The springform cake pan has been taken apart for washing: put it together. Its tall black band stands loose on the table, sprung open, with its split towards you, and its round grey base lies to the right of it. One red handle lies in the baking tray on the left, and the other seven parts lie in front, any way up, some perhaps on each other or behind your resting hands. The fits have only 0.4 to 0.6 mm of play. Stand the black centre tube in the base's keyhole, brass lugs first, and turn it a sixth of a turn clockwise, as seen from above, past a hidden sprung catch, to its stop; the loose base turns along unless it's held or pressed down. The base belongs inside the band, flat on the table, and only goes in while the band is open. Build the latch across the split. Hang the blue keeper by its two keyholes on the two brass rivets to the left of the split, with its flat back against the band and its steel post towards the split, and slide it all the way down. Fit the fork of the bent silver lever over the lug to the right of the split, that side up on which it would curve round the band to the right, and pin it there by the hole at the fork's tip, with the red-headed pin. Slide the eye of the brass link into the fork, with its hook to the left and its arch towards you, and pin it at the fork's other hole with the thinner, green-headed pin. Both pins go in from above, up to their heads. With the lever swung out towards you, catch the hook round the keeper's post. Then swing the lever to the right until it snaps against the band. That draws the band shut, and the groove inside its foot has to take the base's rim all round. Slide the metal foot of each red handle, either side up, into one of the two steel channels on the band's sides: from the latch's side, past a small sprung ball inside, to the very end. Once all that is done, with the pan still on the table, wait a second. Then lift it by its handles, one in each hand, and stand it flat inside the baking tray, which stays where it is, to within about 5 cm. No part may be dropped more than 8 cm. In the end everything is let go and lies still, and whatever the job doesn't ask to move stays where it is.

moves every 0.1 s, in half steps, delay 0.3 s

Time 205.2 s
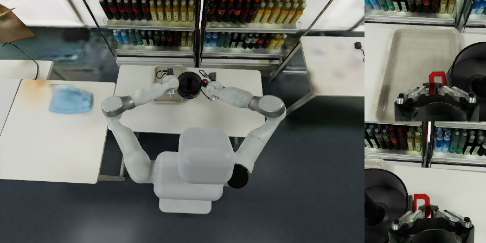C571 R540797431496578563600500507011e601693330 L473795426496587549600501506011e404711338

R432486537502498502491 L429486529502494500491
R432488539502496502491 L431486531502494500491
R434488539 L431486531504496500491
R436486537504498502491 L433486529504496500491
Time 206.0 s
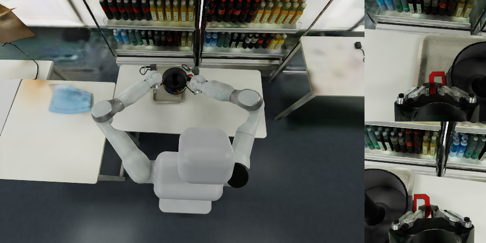C571 R513797442493577563599500511011e580698341 L447795434494587549599501511011e393710331

R479488517 L479488513502498500491
R481486517504498500491 L481488513e500480500
R481486517 L481486515e500476500
R483486515 L481484515
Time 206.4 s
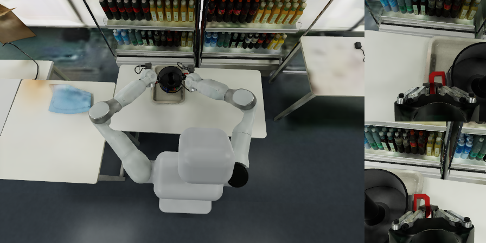C571 R507797445492578563599501512011e575702343 L440795436494587549599500512011e391710329

R485488515e494516502 L483484513502496500491
R485486515e496520502 L483486513
R483488513 L483486515
R489486513 L489486513e500478500
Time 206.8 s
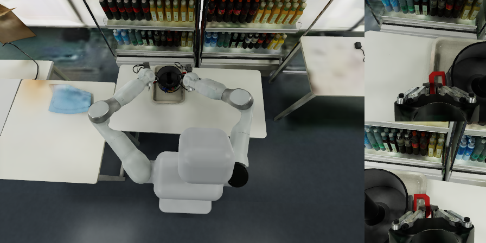C571 R503797447492577563599500513011e572703344 L437795437493587549599500513011e391707329

R494486510 L494486510e502478500
R498486508 L496484510
R500486508 L500484510
R500488508 L500486510
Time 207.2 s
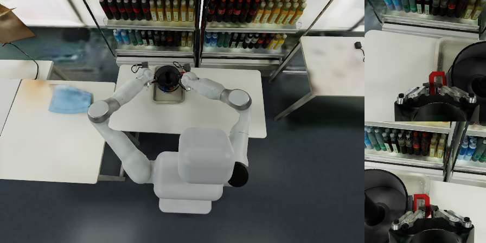C571 R501797447492577563599500513011e571706344 L434795438493587548599501514011e391706329

R500488508 L500486510
R500486508 L500486508
R500486508 L500486508
R500486508 L500486510
R500506506 L500504506
R500524504 L500522504
R500538498 L500536500
R500536498 L500534500
R500522502e502526500 L500520504
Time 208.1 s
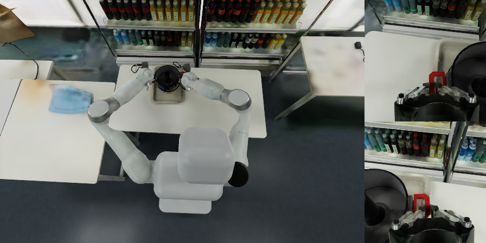C571 R501798448491577564599500513011e570707344 L434796438493587549599500514011e391705329

R500516504e504524500 L500512506
R500512504 L500510508e506492504
R500510506 L500508508e506490506
R498506510 L499502512
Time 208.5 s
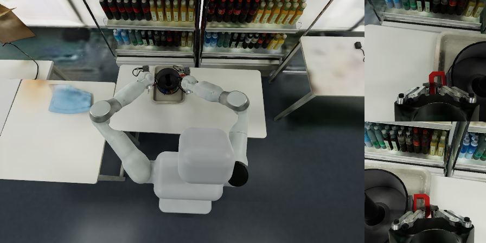C571 R501805447492577563599500513011e570712345 L434804437493587549599501514011e392708330

R499506512 L499498516
R500502510 L499498512
R500504510 L499500512
R499506512 L499502514
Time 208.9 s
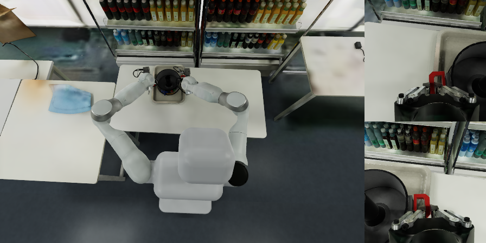C571 R501808447491577563599500513011e570714345 L434807438493587549599500514011e393708331

R500504508 L498502510
R500504502 L500500504e504492504
R500504498 Le502492502
R502504498
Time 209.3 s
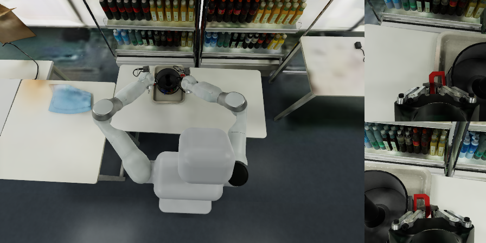C571 R500808449491576564599501513011e568715345 L434807440493587550599500514011e394708332

R502504498
R500504498
R500504498
R500504498
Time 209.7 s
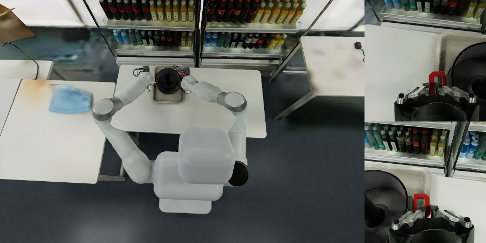C571 R500808450491576564599501513011e568715345 L434807440493586550599500514011e394707332

R502504498
R502504498
R500504498
R500504498
R500504498
R500504498
R500504498
R500504498
hold
R500504498498498500517 L500500500500500500517
R502504498498498500517 L500500500500500500517
R502502500500500500513 L500500500500500500514
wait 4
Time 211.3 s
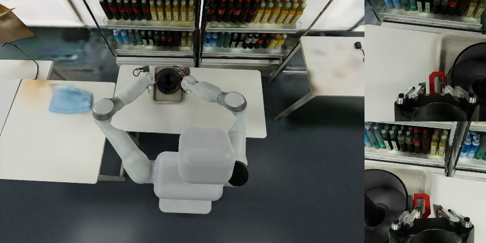C571 R500809450491576564599501513025e568715345 L434807440493586550599500514026e394707332

R502484496 L502482498
R502466492 L502466496
R499448486 L502446490
R497440480 L499438484
R496432466 L503428476
R498426456 L505422468
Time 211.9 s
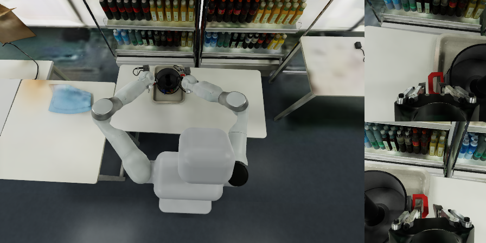C571 R501805448492576564599500513025e570712345 L434803439493587549599500514026e393705331

R496436458e538476488 L507430472
R494448466e530486491 L507442478
R493472480 L503468486
R494486492 L500486496
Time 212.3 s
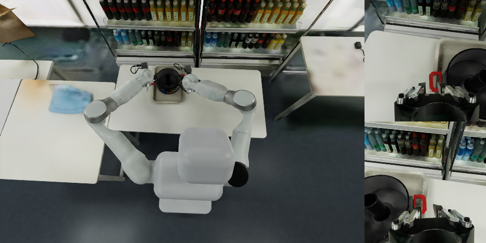C571 R503793442492576564599500512025e576705343 L435790434492587549599500514026e389700327

R496496498 L496498498
L496500498
L496500498
L496498498
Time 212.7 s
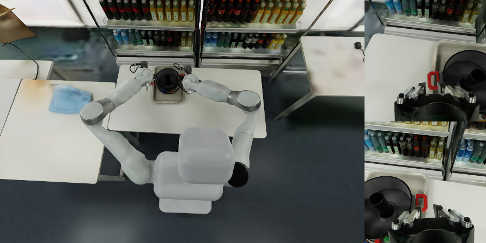C571 R502788439491576564599500513025e580704342 L436784432493586550599500514026e387697325

L496498498
L496498498
L496498498
L496498500
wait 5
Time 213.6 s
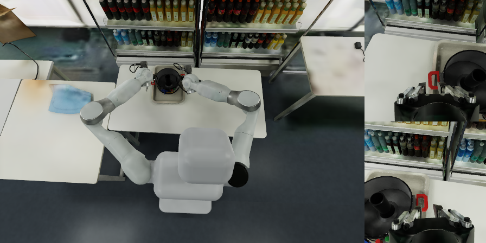C571 R502788439491576564599500513025e580704342 L435784431493586550599500514026e387697325

hold
hold
hold
hold
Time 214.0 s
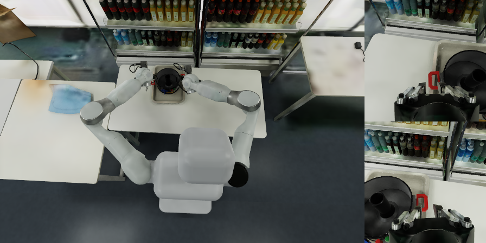C571 R502788439491576564599500513025e580704342 L435784432493586550599500514026e387697325

hold
hold
hold
hold
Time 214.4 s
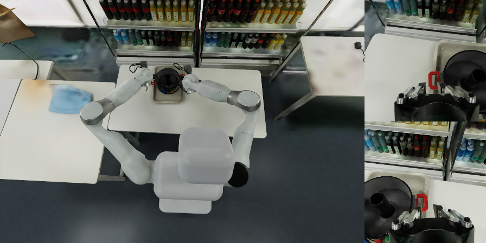C571 R502788439491576564599500513025e580704342 L435784432493586550599500514026e387697325

done
